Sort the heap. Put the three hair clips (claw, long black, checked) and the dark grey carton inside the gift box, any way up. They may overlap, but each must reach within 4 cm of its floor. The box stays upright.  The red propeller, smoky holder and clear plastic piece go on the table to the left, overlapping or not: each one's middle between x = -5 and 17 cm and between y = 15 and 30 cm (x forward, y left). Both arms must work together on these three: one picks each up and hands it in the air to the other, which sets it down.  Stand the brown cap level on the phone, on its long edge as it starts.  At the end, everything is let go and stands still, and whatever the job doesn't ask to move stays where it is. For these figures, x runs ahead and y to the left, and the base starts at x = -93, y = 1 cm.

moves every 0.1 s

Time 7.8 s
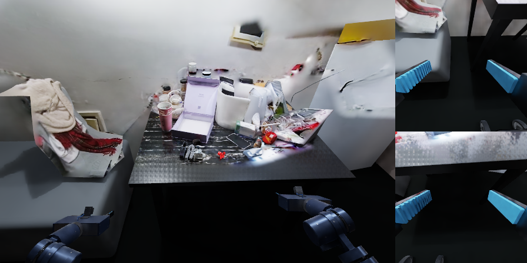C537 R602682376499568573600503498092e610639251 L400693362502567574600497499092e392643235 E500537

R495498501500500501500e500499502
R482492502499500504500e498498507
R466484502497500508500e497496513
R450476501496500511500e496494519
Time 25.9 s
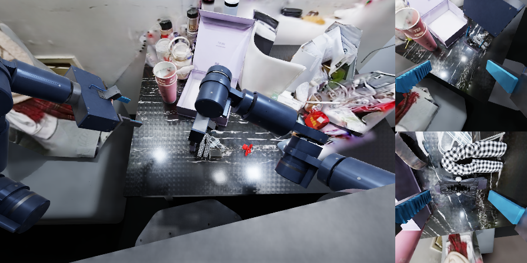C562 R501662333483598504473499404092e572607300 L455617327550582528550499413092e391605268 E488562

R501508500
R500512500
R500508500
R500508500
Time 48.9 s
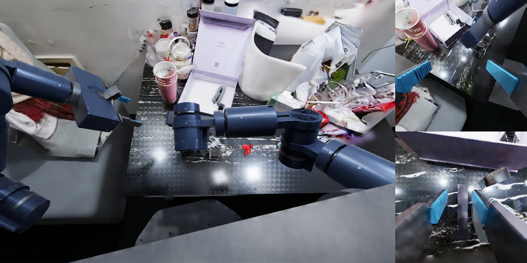C562 R500666343505592538599500485038e564595305 L455617327550582528550499413092e391605268 E488562

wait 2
R502505502
R503510504500499500500
R502512502
R501512500
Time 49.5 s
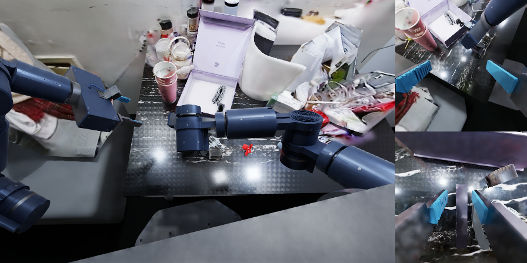C562 R501670343505593538599501486038e565597304 L455617327550582528550499413092e391605268 E488562

R500512500
R500512500e499509491
R500509500e499509492
R500507499
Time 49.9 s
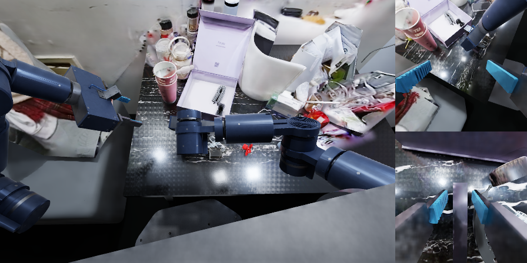C562 R501674344505592538599500486038e565599302 L455617327550582528550499413092e391605268 E488562

R500504500500499500495
R500501500500499500495
R500500500500500500490
R500500500500500500490
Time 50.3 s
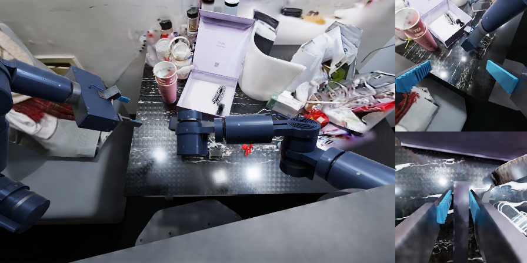C562 R501675343505593538599500487025e565600302 L455617327550582528550499413092e391605268 E488562

R500500500500500500490
R500500500500500500490
R500500500500500500490
R500500500500500500495
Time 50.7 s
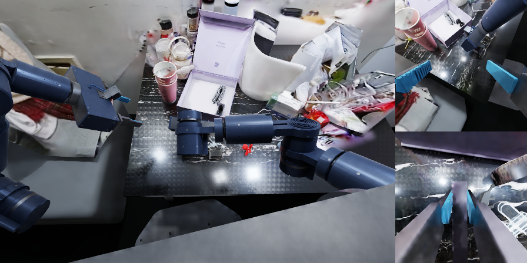C562 R501675343505593538599500487019e565600302 L455617327550582528550499413092e391605268 E488562

R500500500500500500495
R500494500499500500495
R500488500500500500505
R500490500
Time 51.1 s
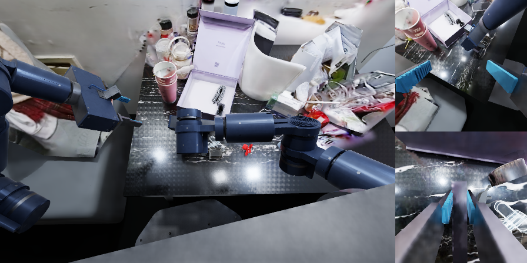C562 R501672343505593538599500487019e565599303 L455617327550582528550499413092e391605268 E488562

R500490500
R500487501
R500491501
R500491500e498501498
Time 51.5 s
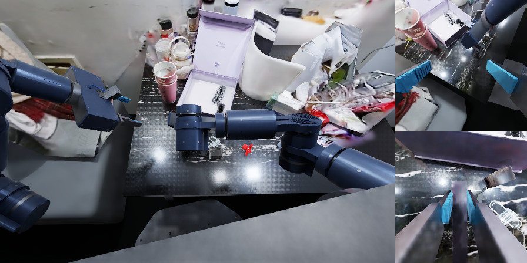C562 R501668344505592538599500486019e565598304 L455617327550582528550499413092e391605268 E488562

R500487500e498501498
R500490500
R500490500
R500487500
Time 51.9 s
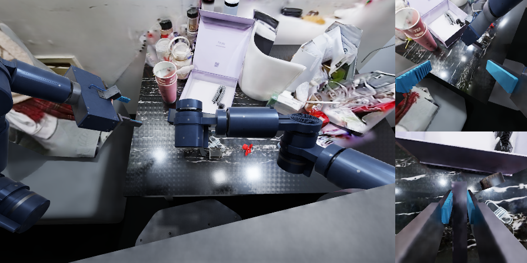C562 R502663344505592538599500486019e565598304 L455617327550582528550499413092e391605268 E488562

R500490500
R500491500
R500488500
R500490500e497501497
